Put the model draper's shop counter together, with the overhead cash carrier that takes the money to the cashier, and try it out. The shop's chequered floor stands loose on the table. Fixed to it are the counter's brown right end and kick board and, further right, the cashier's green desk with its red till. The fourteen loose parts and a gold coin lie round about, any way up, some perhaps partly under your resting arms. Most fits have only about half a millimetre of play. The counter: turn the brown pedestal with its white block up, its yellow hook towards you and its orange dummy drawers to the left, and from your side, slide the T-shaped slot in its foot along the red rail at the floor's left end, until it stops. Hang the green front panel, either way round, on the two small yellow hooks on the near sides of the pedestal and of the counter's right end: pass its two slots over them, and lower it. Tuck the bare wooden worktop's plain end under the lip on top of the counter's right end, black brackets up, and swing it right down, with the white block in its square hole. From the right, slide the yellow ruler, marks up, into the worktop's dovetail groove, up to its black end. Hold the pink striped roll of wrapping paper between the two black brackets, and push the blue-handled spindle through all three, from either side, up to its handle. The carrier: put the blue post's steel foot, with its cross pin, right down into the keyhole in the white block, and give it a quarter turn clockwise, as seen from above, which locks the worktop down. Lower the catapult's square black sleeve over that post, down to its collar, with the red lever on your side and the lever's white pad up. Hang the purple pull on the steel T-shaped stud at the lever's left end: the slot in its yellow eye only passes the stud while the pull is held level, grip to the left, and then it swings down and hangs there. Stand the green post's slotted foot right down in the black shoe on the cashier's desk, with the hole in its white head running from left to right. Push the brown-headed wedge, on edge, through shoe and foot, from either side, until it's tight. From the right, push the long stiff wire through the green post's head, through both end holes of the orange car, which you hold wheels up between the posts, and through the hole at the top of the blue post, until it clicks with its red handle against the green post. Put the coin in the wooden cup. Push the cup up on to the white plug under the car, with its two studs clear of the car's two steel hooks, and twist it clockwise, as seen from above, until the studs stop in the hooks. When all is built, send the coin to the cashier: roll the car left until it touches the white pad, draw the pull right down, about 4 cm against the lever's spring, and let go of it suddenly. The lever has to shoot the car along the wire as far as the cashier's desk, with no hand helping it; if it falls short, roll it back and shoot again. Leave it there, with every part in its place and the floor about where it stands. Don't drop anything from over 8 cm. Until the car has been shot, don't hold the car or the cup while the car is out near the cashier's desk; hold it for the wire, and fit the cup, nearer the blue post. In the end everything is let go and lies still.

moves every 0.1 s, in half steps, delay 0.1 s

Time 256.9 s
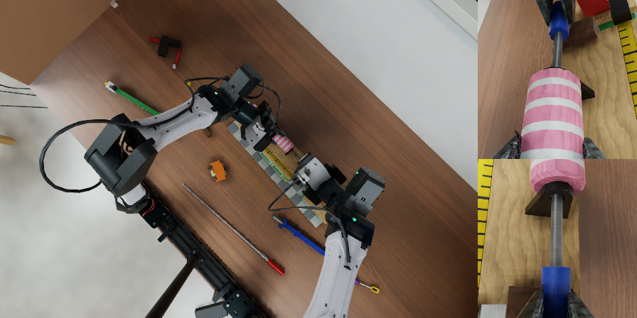C584 R542694267470574560572477565013 L523691286579542455439550438030

R500500500500500500490 L496504495
L496504495
L496504495
L496504495
L496504495
R500500500 L496504495
L496504495
L496504495
L496504495
L496504495
L496504495
L496504495
L496504495
L496504495
L496504495
L496504495
R500494500499502497490 L496504495
R500488500498502495490 L496504495
R501482503499504493490 L496504495
R503476504499504490490 L496504495
R503470504498506487490 L496504495
R503468504499506486490 L496504495
R501474507499506488490 L496504495
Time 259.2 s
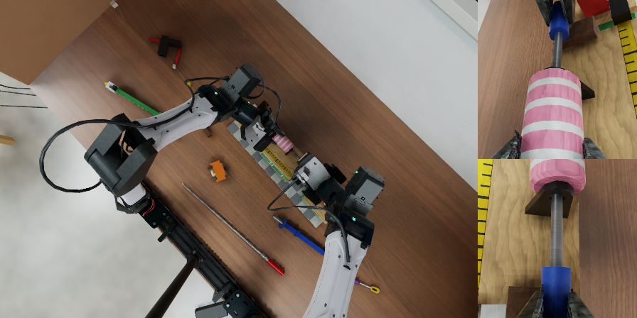C584 R542694267470575559572477565013 L523691286579542455439550438030

R499478511499506488490 L496504495
R495482513500506491490 L496504495
R493486517499504493490 L496504495
R490490519499504493490 L496504495
R488494523498504495490 L496504495
R488496523498504495490 L496504495
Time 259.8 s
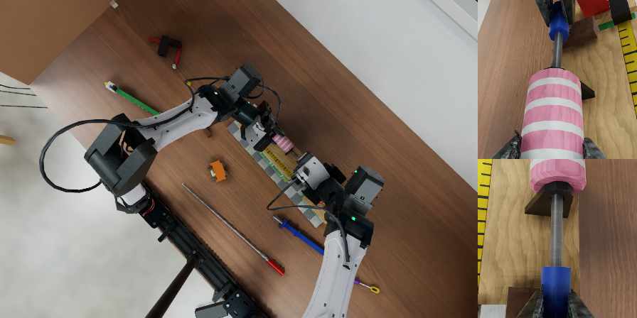C584 R542694268471575559572477565013 L523691286579542455439550438030

R483496527498504495490 L496504495
R500500500500500500490 L496504495
L496504495
L496504495
L496504495
L496504495
L496504495
R500500500 L496504495
L496504495
L496504495
L496504495
L496504495
L496504495
L496504495
L496504495
L496504495
L496504495
R500494500499502497490 L496504495
R499488502500502496490 L496504495
R501482503499504493490 L496504495
R501476503499506490490 L496504495
R500470504499506488490 L496504495
R502468505499508488490 L496504495
R500472509499506488490 L496504495
R496476512499506490490 L496504495
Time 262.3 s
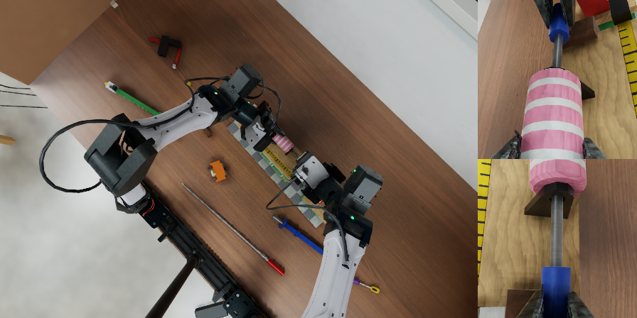C584 R542694268472576559572476565013 L523691286579542455439550438030

R492482514499506490490 L496504495
R491486516498506492490 L496504495
R490490519497506494490 L496504495
R500500500500500500490 L496504495
L496504495
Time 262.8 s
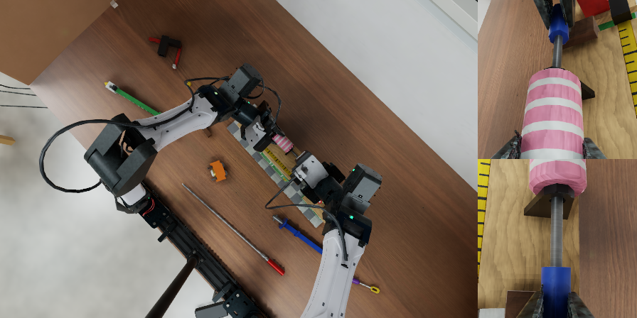C584 R542694268473576558572476565013 L523691286579542455439550438030

L496504495
L496504495
L497502496499500502516
L498500499500500500516
L500500500500500500514
L498500495
L475480509502502496500
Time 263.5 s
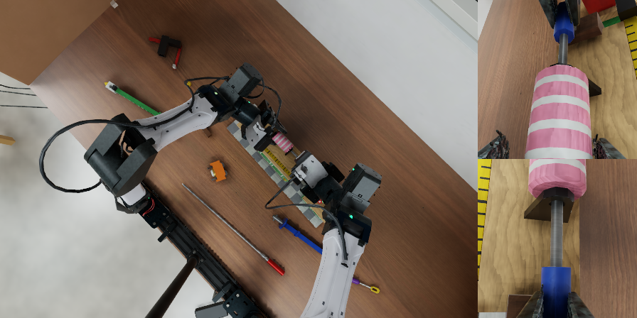C584 R541694268471576558572477565013 L524691287580542457440551439044

L454460523507502492500
L450456525507502492500
L462454525507502488500
L475462512504506488500
L479472505498506492500
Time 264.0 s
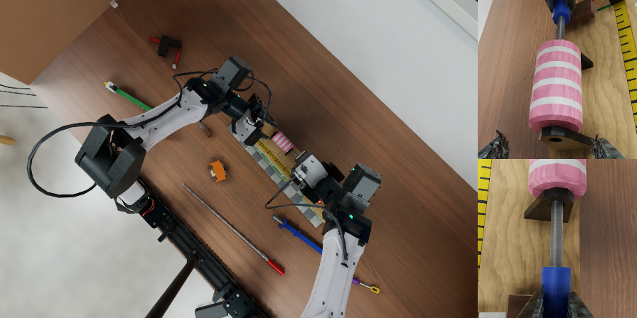C584 R541694268471576558572477565013 L516689291580544459440553440044

L484472505498504492500
L484474505494504494500
L481476501488502498500
L483476502488502498500
L488480501488502498500
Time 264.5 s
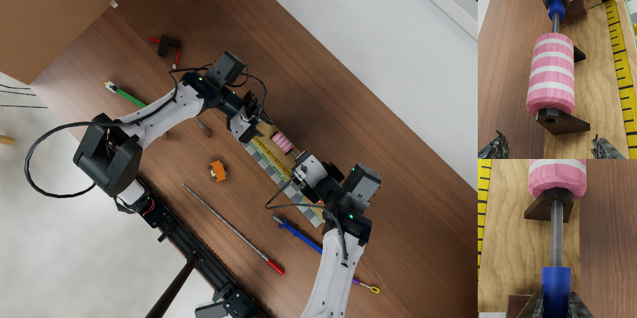C584 R541694268471576558572477565013 L514688292579545458439551440044

L496482500491502495500
L498484499491502495500
L496488498491502495500
L496488498491502495500
L496490498493502496500
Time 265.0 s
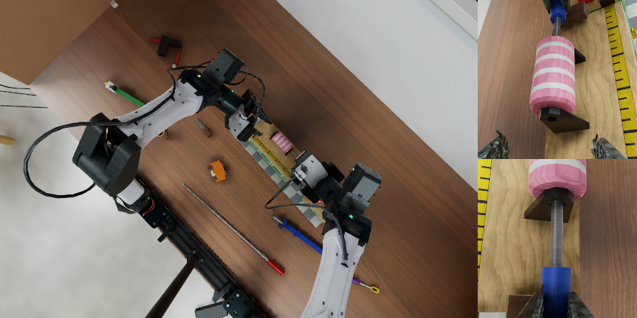C584 R541694268471576558572477565013 L513686292579543457439551439044

L498494499
hold
hold
L500506500
L500506500
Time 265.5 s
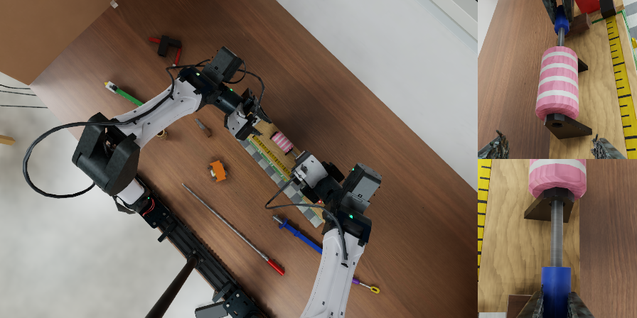C584 R541694268471576558572477565013 L513684292579541455439551439044

L500506500
L500504500
hold
hold
hold
hold
R500500500
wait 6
R494486503497502496490
R487472507496506491490
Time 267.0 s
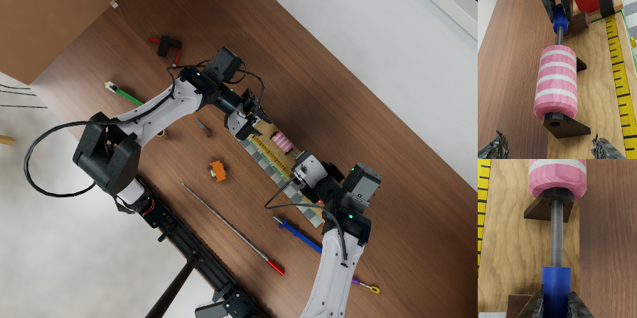C584 R541694268472576558572476565013 L513685292579541455439550439044

R488478509498506492490
R492486511
R494496511500500500490
R496500512
R496500512
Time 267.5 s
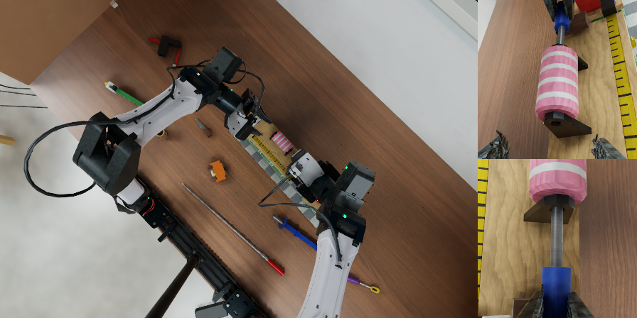C584 R540693268477579557573475564013 L513685292579541455439550439044

R496500512
R496498512
R497500510
R497498510
R497498510
R497498510
R498500508
R499500506
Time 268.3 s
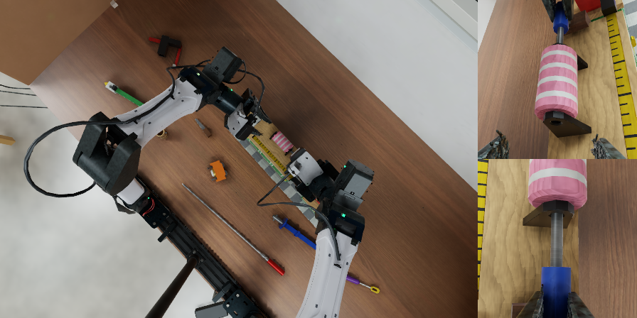C584 R540693269478579557573475564013 L513685292579542455439550439044

hold
hold
hold
hold
hold
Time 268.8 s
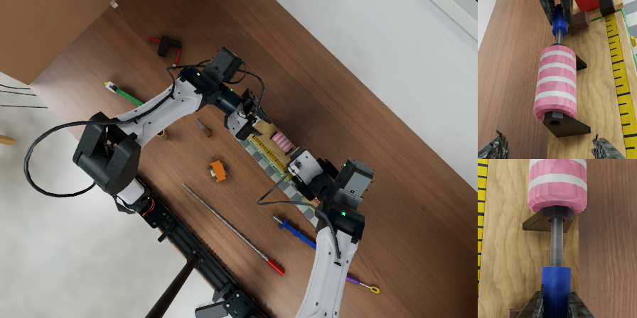C584 R540693270477579557573475564013 L513685292579542455439550439044

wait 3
R496500503
R492500507
R492500507
R490500510
R487500511
R485500515
R485500515
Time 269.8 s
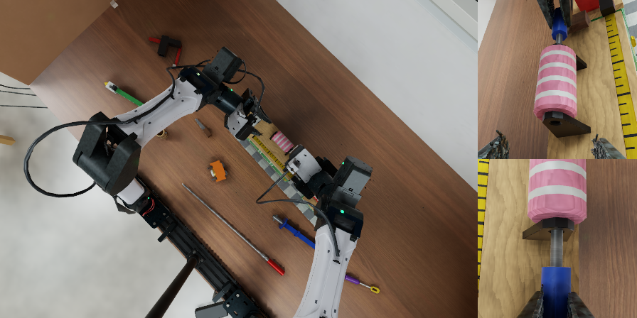C584 R539693271476579557572475565013 L513685292579542455439550439044

R487500516
R487500516
R487500516
R488500514
R490498510
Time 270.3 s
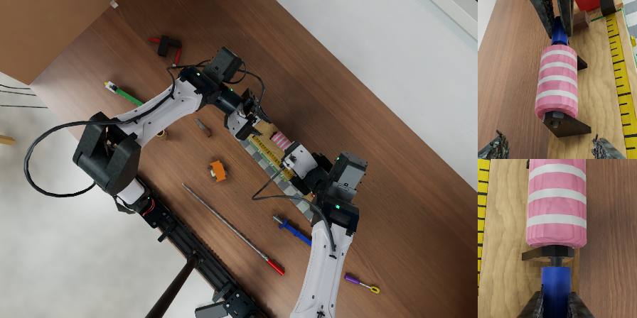C584 R536694273476579556572476565013 L513685292579542455439550439044

R494498506
R495498504
R497500505
R497500505
R497500505
R498500504
R498500504
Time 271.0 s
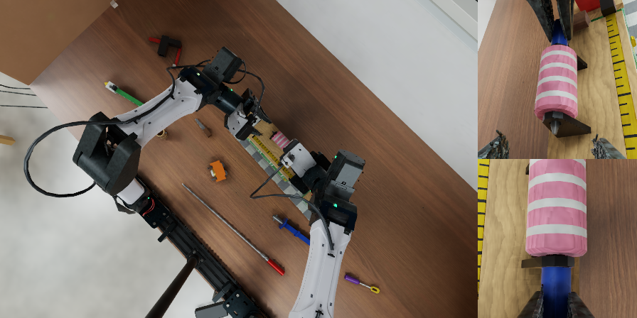C584 R536693274476579556573476564013 L513685292579542455439550439044

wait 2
R499500502500500500525
R500500500500500500525
R501500498500500500519
R507506492
R526456478505500498500
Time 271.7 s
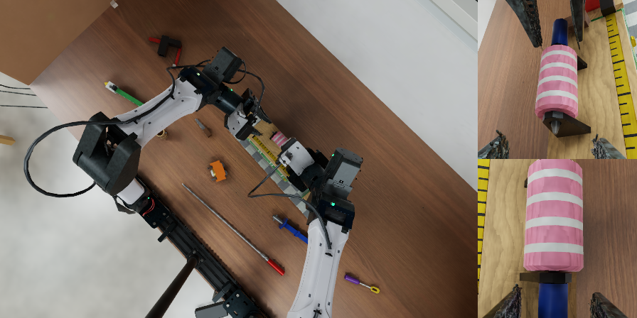C584 R534693275476578557572474564037 L513685292579542455439550439044

R542406464514498494500
R544392453513502498500
R545388447514506499500
R540438435496530516500
R538496421477554535500
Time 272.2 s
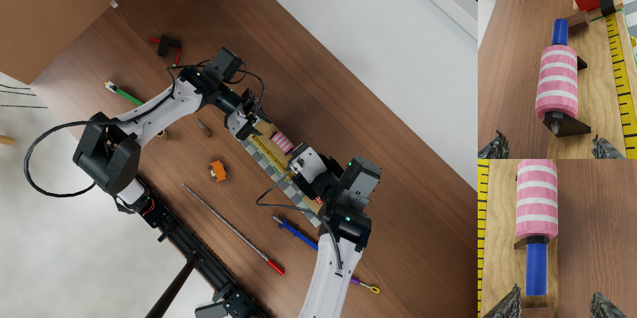C584 R540680269478577560575474560037 L513685292579542455439550439044

R540522417466570545500
R539530412463578553500
R538524413464582549500
R535518414467584548500
R533518413468584546500
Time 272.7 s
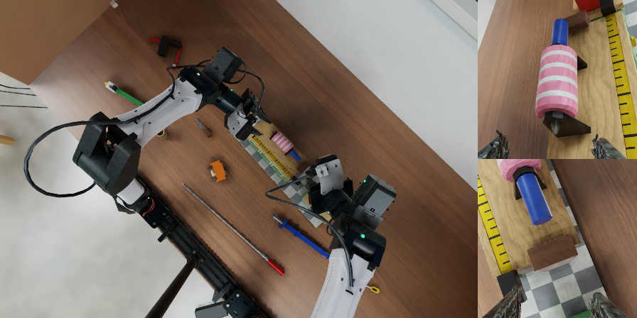C584 R546685257480583552597509522037 L513685292579542455439550439044

R530520414466584545500
R526524414466586545500
R525524416467586544500
R521522414467588544500
R521522414468588542500
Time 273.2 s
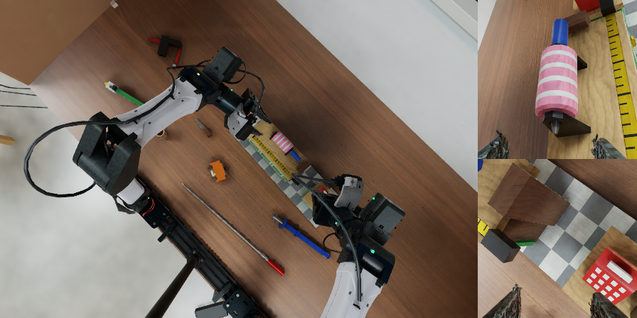C584 R550689246481587545590534473037 L513685292579542455439550439044

R517522414468588542500
R514524415467588539500
R510524414467588539500
R507524415466588538500
R507524415467590537500
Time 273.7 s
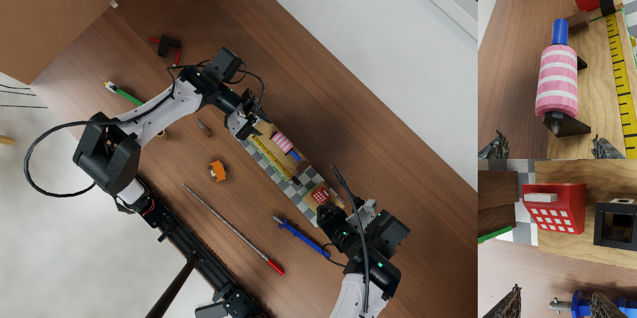C584 R552694233480591537547542423037 L513685292579542455439550439044

R506526417468590535500
R503526415466590534500
R498526415466592534500
R496528418466592534500
R495530418464592533500
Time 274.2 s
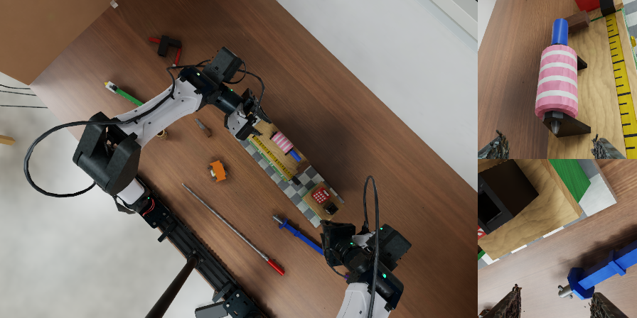C584 R552699223478592531491530405037 L513685292579542455439550439044

R491534425466588529500
R487538432468584526500
R479552441469566524500
R477566449471550521500
R484550457478530515500
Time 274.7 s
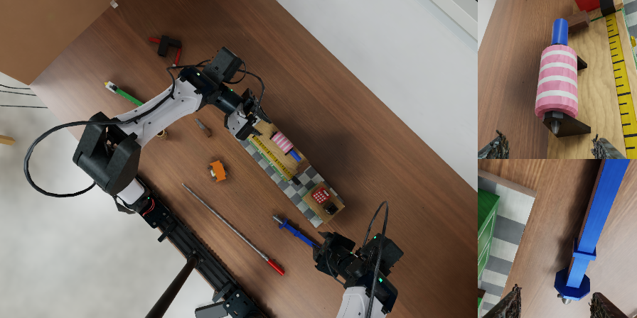C584 R550706216475593525449509415037 L513685292579542455439550439044

R486538463483518511500
R490524467487510507500
R492520468488506505500
R492518468491504504500
R492518468491502504500
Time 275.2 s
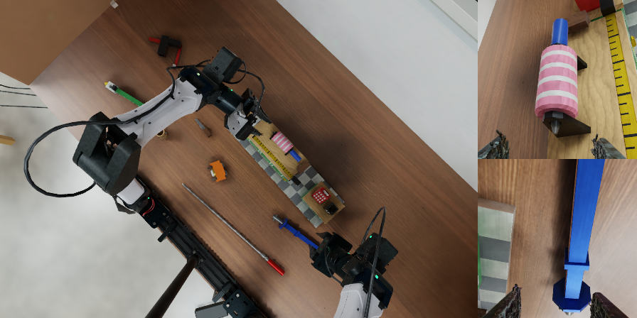C584 R549709215473594523440503420037 L513685292579542455439550439044

R495514475492502502500
R500506484
R499502490
R499500493
hold
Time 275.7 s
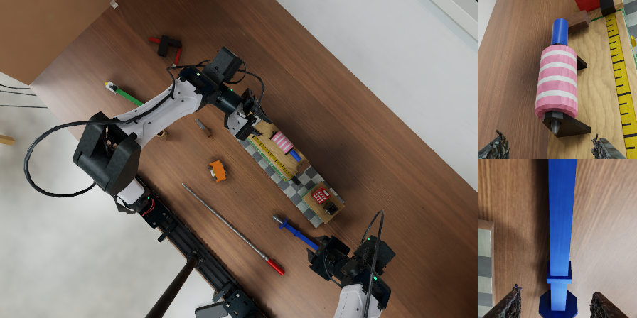C584 R548711212473594520439500421037 L513685292579542455439550439044

hold
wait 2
R486518513502496501500
R477534522504496502500
R474542527504496502500
R473542524
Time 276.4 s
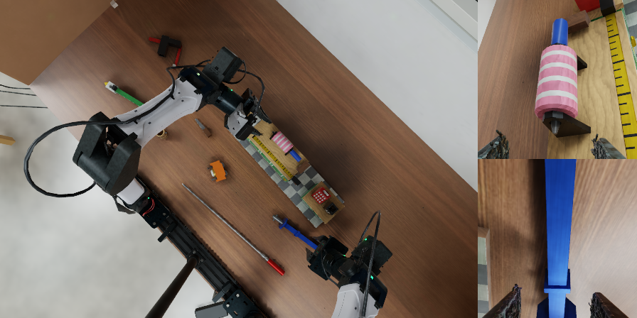C584 R547715212474594521441501420037 L513685292579542455439550439044

R477540517
R482536513
R482530513
R484522512
R488520509
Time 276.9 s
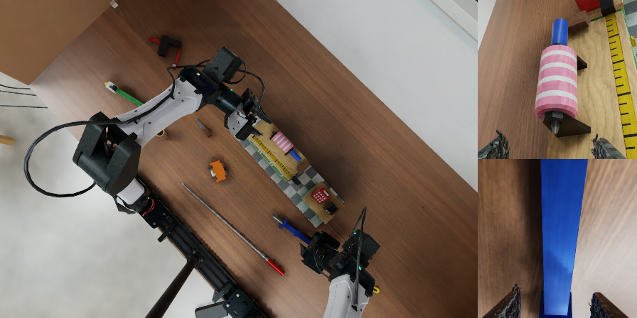C584 R545721213473594520441501419037 L513685292579542455439550439044

R491520509
R493524505498502504500
R493524505
R493520505
R493512505
